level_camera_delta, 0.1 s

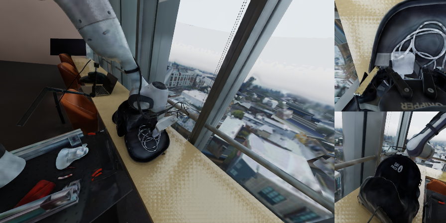R 9 442 484, 5 97 22, -72 19 -67, 56. Camera 522, 11 49 87, 98 -21 0

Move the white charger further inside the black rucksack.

R494497500499500501459
